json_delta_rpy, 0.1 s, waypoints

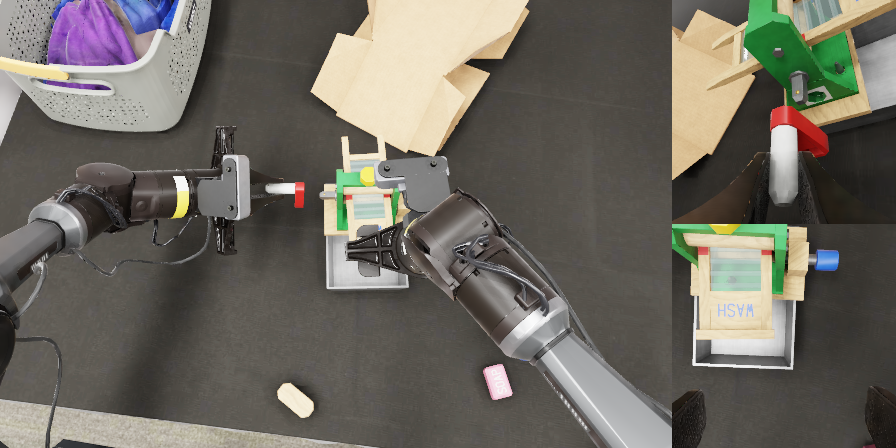R 319 -75 200, 29 5 -96, 17 -98 0, 84. L 406 112 130, 40 -73 -56, -86 -8 -50, 13. Camera 85 -12 854, 36 4 -93, 12 -99 0

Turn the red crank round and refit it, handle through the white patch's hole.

{"right": {"position": {"x": -11.9, "y": 0.5, "z": 7.6}, "rotation": {"roll": 1.7, "pitch": -0.2, "yaw": 5.1}, "grip": 0.74}, "left": {"position": {"x": -12.0, "y": -7.3, "z": 7.9}, "rotation": {"roll": 0.5, "pitch": -0.3, "yaw": -0.4}, "grip": 0.00}}
